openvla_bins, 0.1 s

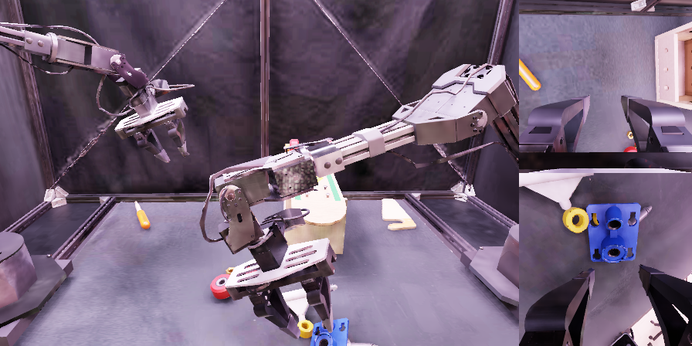R 70 206 455, 49 84 23, 83 -36 -43, 42. L -186 -40 735, 37 70 61, 93 -29 -23, 36. Camera 409, 0 -94 -34

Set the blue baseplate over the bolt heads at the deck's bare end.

129 129 129 128 128 128 185 128 128 128 128 128 128 153
